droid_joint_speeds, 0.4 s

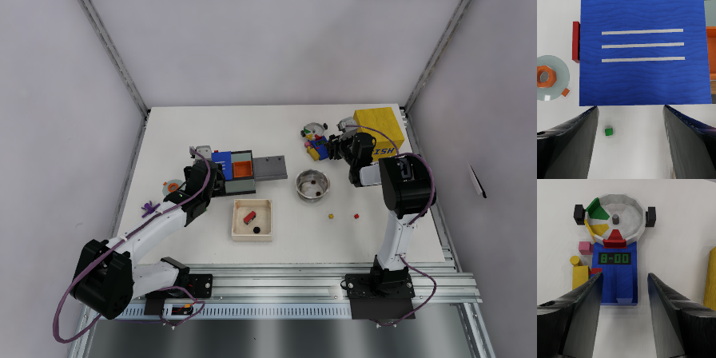R joints 6 116 52 48 -16 -5, 507 -206 81, 89 37 -26, 39 -92 1, 44. L joints -26 67 36 -10 -26 -19, 308 226 127, 81 8 -58, 10 -100 0, 63. Camera -177 15 966, 51 2 -86, 0 -100 -2

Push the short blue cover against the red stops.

[0.00, 0.00, 0.00, 0.00, 0.00, 0.00, 0.49, -0.04, -0.08, -0.01, -0.11, -0.02, -0.02, 0.24]
